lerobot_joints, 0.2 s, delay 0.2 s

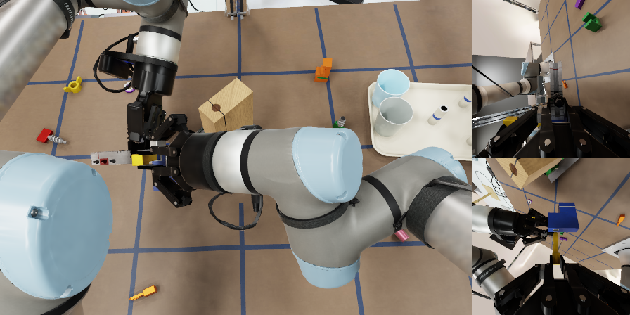R joints 115 -87 122 -174 -53 117, 397 134 316, 29 79 -54, -87 -1 -49, 18. L joints -100 -131 -59 -141 94 -90, 453 176 221, -85 23 -47, 46 -9 -88, 27. Camera 170 -22 809, 41 3 -91, -2 -100 -4
{"right_j1.pos": 115.2, "right_j2.pos": -87.0, "right_j3.pos": 122.0, "right_j4.pos": -173.8, "right_j5.pos": -53.0, "right_j6.pos": 116.6, "right_grip.pos": 20, "left_j1.pos": -99.9, "left_j2.pos": -131.5, "left_j3.pos": -58.8, "left_j4.pos": -141.1, "left_j5.pos": 94.1, "left_j6.pos": -90.3, "left_grip.pos": 31}

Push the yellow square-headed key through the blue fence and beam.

{"right_j1.pos": 114.8, "right_j2.pos": -86.6, "right_j3.pos": 122.4, "right_j4.pos": -174.4, "right_j5.pos": -52.7, "right_j6.pos": 116.2, "right_grip.pos": 0, "left_j1.pos": -99.9, "left_j2.pos": -131.5, "left_j3.pos": -58.8, "left_j4.pos": -141.1, "left_j5.pos": 94.1, "left_j6.pos": -90.3, "left_grip.pos": 0}
